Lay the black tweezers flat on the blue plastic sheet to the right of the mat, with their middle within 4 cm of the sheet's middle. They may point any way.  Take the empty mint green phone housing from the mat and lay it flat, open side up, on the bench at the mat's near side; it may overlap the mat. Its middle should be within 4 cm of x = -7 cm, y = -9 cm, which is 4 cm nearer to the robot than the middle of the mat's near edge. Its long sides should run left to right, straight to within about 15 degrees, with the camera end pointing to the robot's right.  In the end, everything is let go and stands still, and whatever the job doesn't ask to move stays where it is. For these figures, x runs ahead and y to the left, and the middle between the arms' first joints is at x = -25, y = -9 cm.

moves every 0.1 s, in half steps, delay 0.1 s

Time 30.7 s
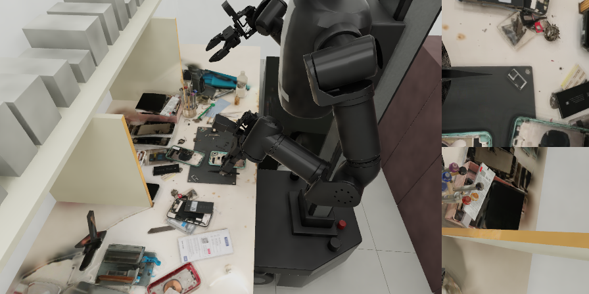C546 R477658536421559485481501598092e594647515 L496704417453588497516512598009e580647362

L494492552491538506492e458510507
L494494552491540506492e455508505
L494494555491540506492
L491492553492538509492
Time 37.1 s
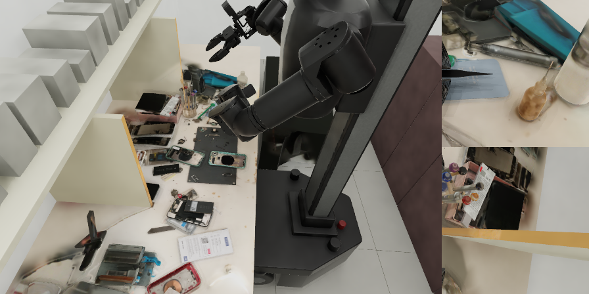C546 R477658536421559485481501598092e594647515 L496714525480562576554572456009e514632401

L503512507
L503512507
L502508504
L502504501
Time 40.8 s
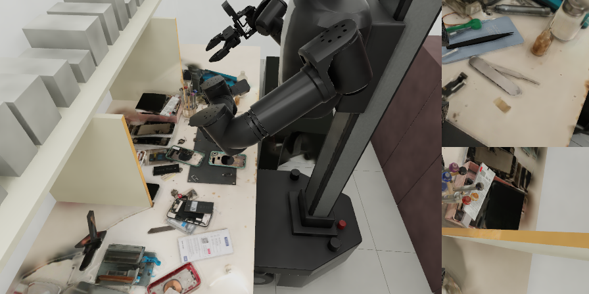C546 R477658536421559485481501598092e594647515 L498701493510582556542547423073e502618376

L491494443486518501520
L493496435483520501512
L495494443485518502508
L494494445485520505500e493480484
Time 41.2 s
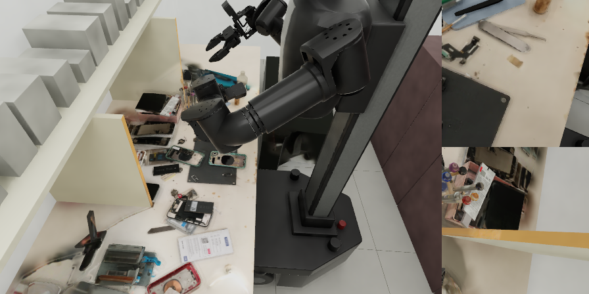C546 R477658536421559485481501598092e594647515 L497701480517589543532536413092e499612372

L496496437482524506500e493480484
L494494449485518505500
L492494448485520505500
L496496437482524506500
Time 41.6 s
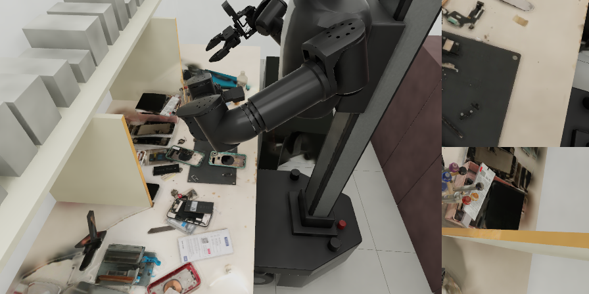C546 R477658536421559485481501598092e594647515 L497701467521594528517525405093e497608370

L491496445486518508500
L493496446486520508500
L498496445485522505500
L495496450485518505500
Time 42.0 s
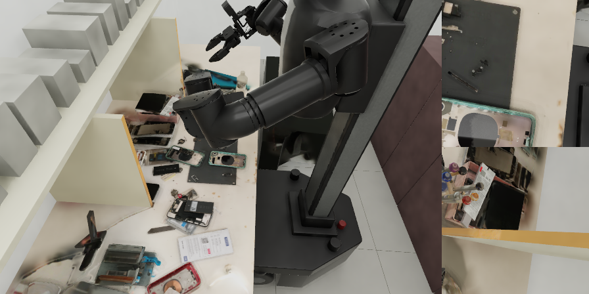C546 R477658536421559485481501598092e594647515 L496701456520597515504515401093e496604368

L494498471492512505500
L498498480495510504500
L500496477493510503500
L500496477495510501500
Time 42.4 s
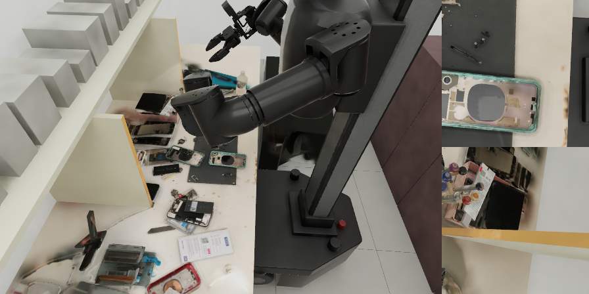C546 R477658536421559485481501598092e594647515 L496701449519598506496507400093e495601368

L499496483496510502500e502502497
L498498485496508502500e502504497
L499498490497506501500
L497498493
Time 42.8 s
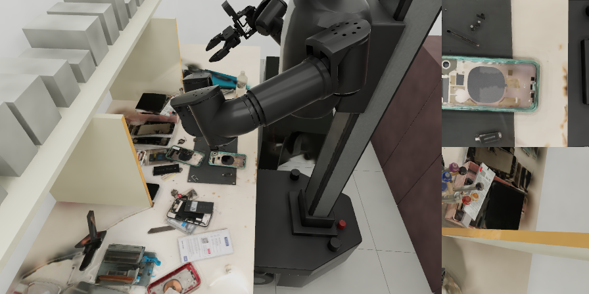C546 R477658536421559485481501598092e594647515 L496701444518598501491503400093e495601367

L497498493498506503500
L497498489496508502500
L501496494499506502500
hold
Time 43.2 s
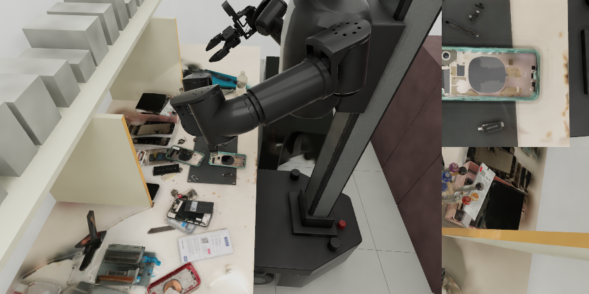C546 R477658536421559485481501598092e594647515 L495701442518598498488500401093e495600367

L501498503
L500498504
L500498504
L500498504
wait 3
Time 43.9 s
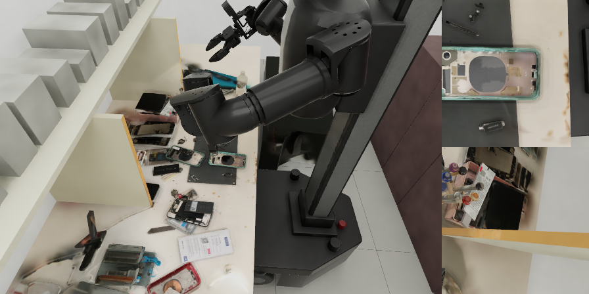C546 R477658536421559485481501598092e594647515 L495701442517599498487500401093e495600367

L510510499
L517522499
L535544493
L540554492
L542550493
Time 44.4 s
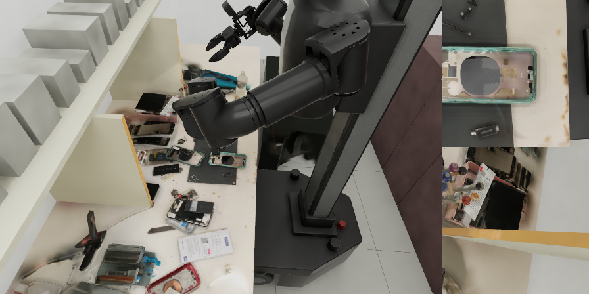C546 R477658536421559485481501598092e594647515 L500708441516599499487501401093e496603367

L525530497
L518526497
L514528499
L515530495
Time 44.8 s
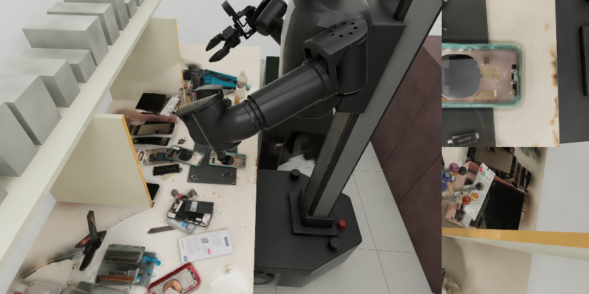C546 R477658536421559485481501598092e594647515 L504713441517599499487501401093e497606367

L512524496
L509520496
L508516498
L504512498
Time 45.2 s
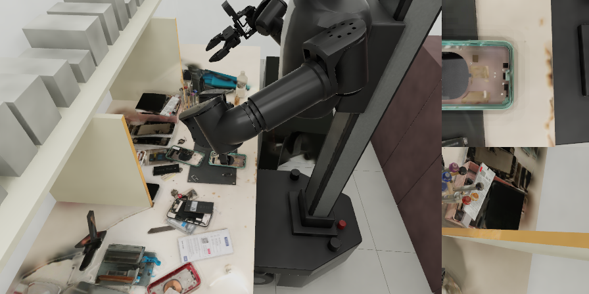C546 R477658536421559485481501598092e594647515 L506717441517599499487501401093e498609368

L501512498
L501516498
L504516498
L504510498
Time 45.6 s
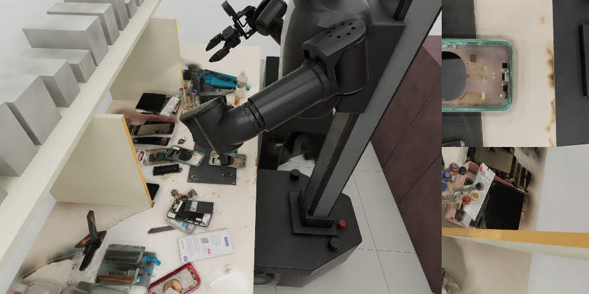C546 R477658536421559485481501598092e594647515 L506720441517599499487501401093e498610369

L501506498
L501504498
L501502498
L501502498498498499472
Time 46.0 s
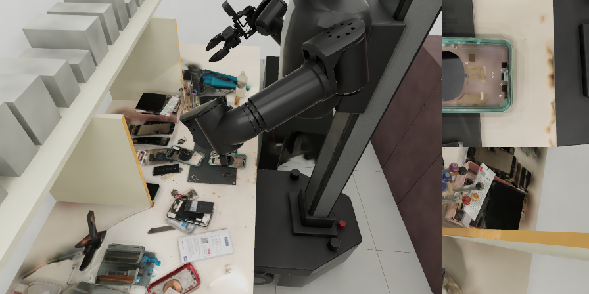C546 R477658536421559485481501598092e594647515 L506720441517599498487501401093e498610369

L501502498498498499472
L501502498500498500476
L501500498500500500489
L501500498500500500490
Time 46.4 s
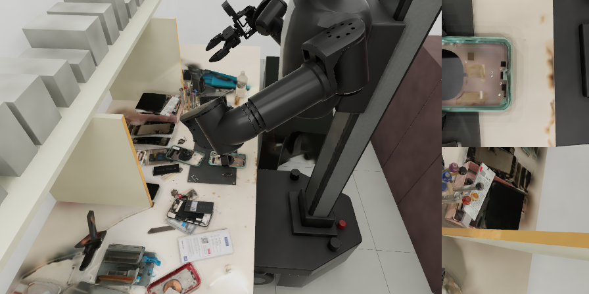C546 R477658536421559485481501598092e594647515 L506720441517599498488500401075e498610369

L501502498500500500490
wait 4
L500490500
L502478501500504500490
L504470505500514500490
L507468507500524500490
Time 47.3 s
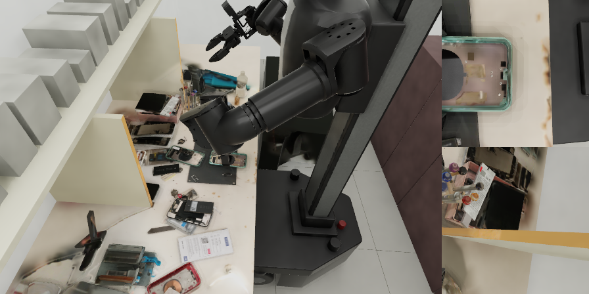C546 R477658536421559485481501598092e594647515 L507718440517598497483500401075e498609369

L513476510500534500490
L513486510500540500490
L511492509500540500490
L511494509501540503490
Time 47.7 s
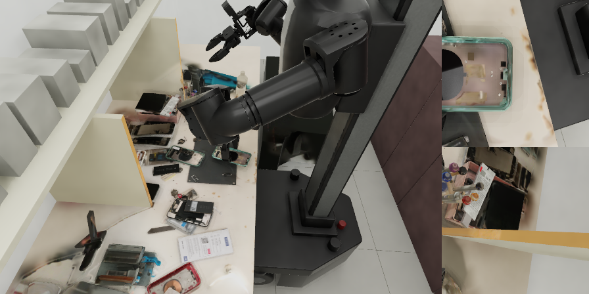C546 R477658536421559485481501598092e594647515 L511715441517598493458500409075e495606375

L513494510501540503490
L514492511500540500490
L511492509500540500490e498504534
L511494509500540500490e502508532
